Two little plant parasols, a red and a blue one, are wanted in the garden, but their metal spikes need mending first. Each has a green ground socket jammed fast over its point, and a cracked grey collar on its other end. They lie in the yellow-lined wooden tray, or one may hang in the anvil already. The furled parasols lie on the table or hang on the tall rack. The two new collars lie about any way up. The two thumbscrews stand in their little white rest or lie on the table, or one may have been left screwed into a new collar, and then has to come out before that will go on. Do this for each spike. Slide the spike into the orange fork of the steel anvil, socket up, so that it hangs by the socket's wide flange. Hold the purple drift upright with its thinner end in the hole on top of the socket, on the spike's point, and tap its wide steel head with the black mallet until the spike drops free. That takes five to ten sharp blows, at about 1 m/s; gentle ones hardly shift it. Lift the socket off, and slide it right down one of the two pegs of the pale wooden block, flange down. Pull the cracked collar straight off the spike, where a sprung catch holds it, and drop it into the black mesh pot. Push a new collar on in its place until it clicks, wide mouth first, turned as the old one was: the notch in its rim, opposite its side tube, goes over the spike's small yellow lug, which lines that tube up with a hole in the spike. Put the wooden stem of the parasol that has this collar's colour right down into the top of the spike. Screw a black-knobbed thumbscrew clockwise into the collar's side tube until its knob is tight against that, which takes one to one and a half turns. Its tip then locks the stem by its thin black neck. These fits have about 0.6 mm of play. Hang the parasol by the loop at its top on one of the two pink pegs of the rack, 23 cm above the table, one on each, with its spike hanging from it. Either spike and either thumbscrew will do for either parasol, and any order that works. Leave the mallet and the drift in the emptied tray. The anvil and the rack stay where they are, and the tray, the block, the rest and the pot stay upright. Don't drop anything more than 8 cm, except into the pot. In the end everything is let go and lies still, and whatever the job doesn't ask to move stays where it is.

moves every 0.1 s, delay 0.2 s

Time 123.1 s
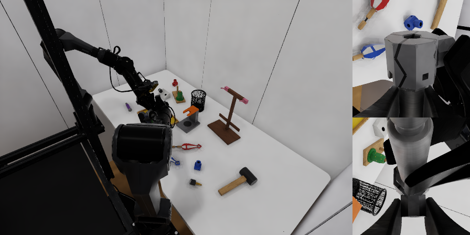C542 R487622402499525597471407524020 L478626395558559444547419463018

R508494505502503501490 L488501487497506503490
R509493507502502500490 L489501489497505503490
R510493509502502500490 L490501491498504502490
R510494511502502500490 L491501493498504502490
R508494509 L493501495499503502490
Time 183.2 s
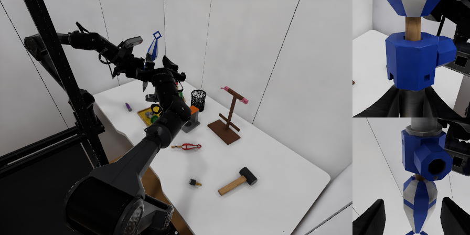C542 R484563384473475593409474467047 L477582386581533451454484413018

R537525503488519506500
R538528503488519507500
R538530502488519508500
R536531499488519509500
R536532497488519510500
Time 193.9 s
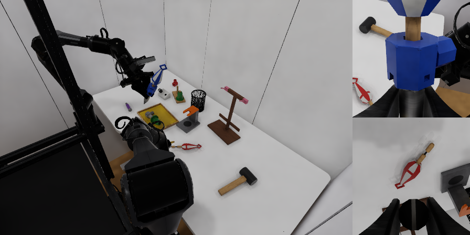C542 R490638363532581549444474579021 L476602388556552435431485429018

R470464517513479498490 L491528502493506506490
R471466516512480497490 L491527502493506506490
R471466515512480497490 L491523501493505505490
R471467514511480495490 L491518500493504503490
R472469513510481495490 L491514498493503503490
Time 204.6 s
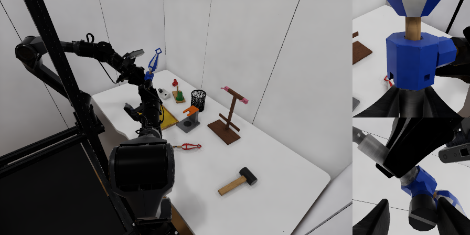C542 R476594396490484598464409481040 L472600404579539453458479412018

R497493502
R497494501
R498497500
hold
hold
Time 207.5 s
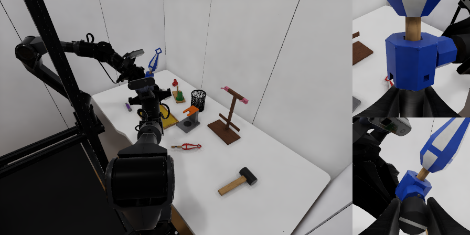C542 R475592397488492599599489511022 L472600404580539454459479411018

R501500502490494569490
R500500500500500500490
R500500500500500500490 L500500500503502499490
R498499500501500494490 L500500499504502498490
hold
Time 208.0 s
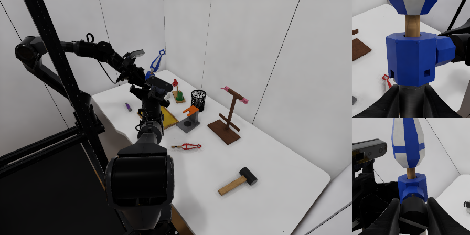C542 R475592397489492599584552513022 L472600404580539454460476411018

hold
hold
R498500500503501482490
R498500499506503462490
R499500499509504447490
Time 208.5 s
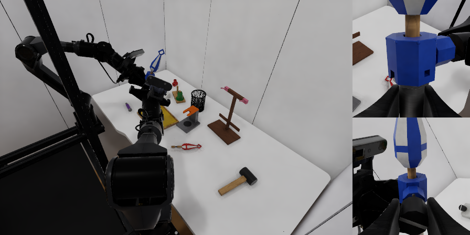C542 R475592397489492599587548513022 L473600405580539454459479411018

R499501499510504440490
R500501499507503457490
R500501499504502476490
R500500499502500491490
R500500499501500495490
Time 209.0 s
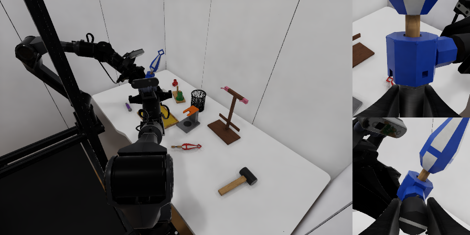C542 R475592397487491599599489512022 L473600404580539454458481411018

R500500500501500497490
hold
R501500500501500498519
R501500499501500498519
R500500499500500499515
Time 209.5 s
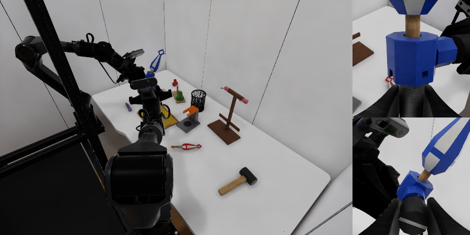C542 R475592397487490599598485512023 L473600404580539454459479411018

R502503500 L500500502
R502503500 L501500503
R502503500 L501500503
R502503500 L501500503
R502503500503503480500 L501500502
R502503500507506460500
R501503500510508445500
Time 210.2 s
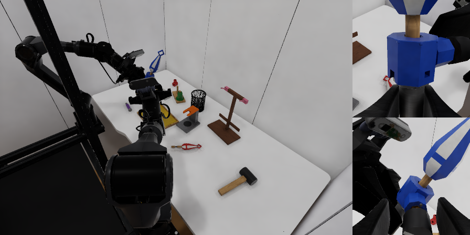C542 R475591397486489598597481512040 L472600404579539453458479412018

R500501501512508440500
R500500501512508439500
R500500500513509439500
R500500500513509439500
R499500500513509439500
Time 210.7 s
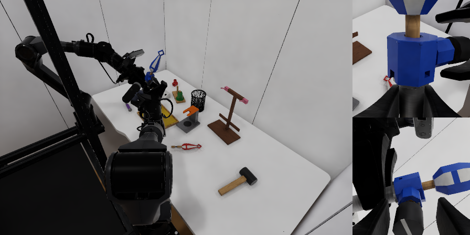C542 R476592397486487598557418497040 L472600404579539453458479412018

R499500500509506459500
R499500500505503479500
R499500500502501494500
hold
hold
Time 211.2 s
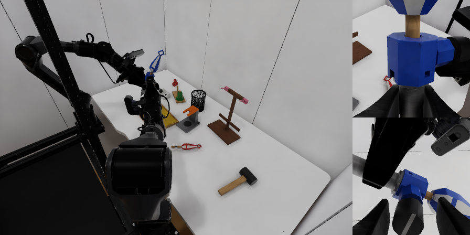C542 R476592397486485598497401485040 L472600404579539453458479412018

hold
hold
hold
hold
hold
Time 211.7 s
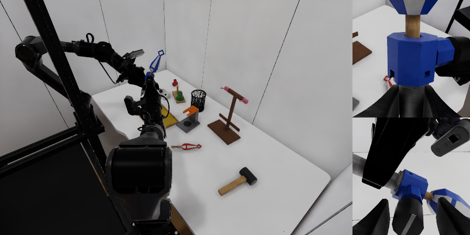C542 R476592397486484598496401484040 L472600404579539453458479412018

R500500500500500501460
R500500500500500501460
R500500500500500500476
R500499500500500500479
R500499500500499500479
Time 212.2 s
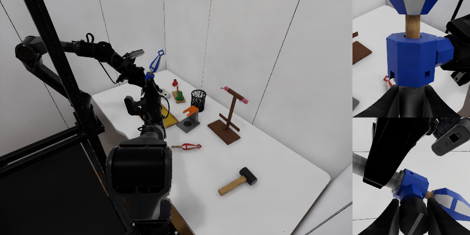C542 R476592397486485598497401484022 L472600404579539453458479412018

R499499500501499500479
hold
hold
R500500500497501499490
R499500501493503499490
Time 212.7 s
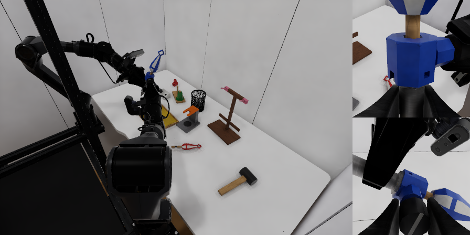C542 R476592397486484598498401483022 L472600404579539453458479412018

R500501502490500521490
R500500502489496543490
R500500502489493560490
R499500501489492566490
R499500501489492567490
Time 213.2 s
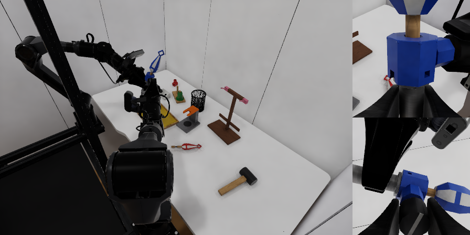C542 R476592397488489599524403492022 L472600404579539453458479412018

R499500501489492567490
R499500501489492568490
R498500501489492568490
R498499501489492567490
R498499501489492567490
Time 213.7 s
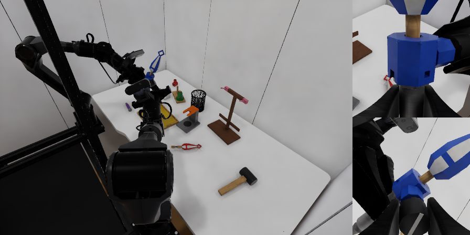C542 R476593397488490599593465507022 L472600404579539453458479412018

R498499501489492567490
R498499501489492567490
R499498501489492567490
R499498501489492566490
R499498501489492566490
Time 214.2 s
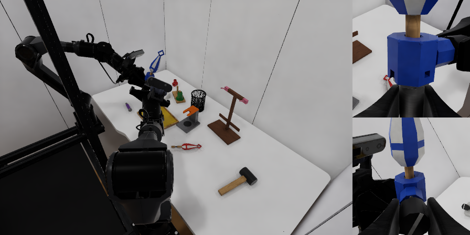C542 R475593398488492599580559514022 L472600404579539453458479412018

R499498501490492565490
R499497501490492565490
R499497502490492565490
R499498502493495543490
R499497502497497521490
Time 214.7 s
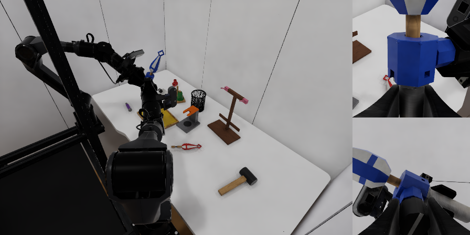C542 R474593398487492599494600507022 L472600404579539453458479412018

R500498502499499505490
R500498501
R500498501
R500498501
R500498501
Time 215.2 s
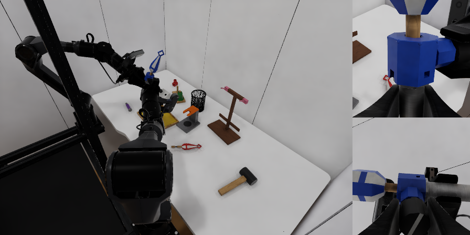C542 R474592398486492599465594502022 L472600404579539453458479412018

hold
hold
hold
hold
R500499500500500499519
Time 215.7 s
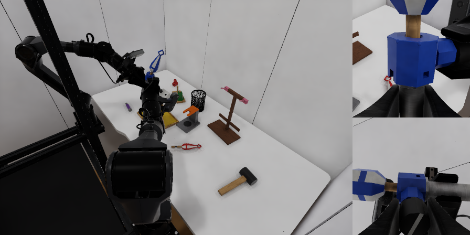C542 R474592398486493599466594502022 L472600404579539453458479412018

R500500500500500500519
R500500500500500500514
hold
hold
hold
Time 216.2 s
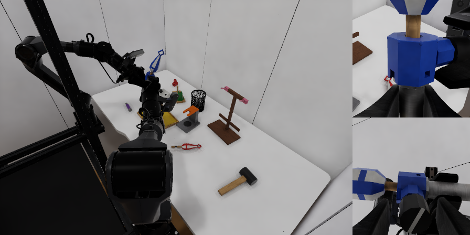C542 R474592398485493599467594502039 L472600404579539453458479411018

R500500500504504477500
R500500500507507454500
R501500499510509438500
R501500499510509433500
R500500499510509432500
R499500498510509431500
R499499498510510431500
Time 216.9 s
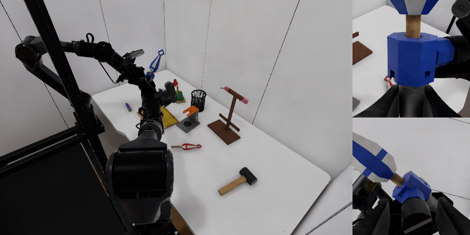C542 R475592398488493599536593511039 L472600404579539453458479411018

R500499498510510431500
R501499497510510431500
R501500497510510431500
R500500497509510431500
R500501497509510431500
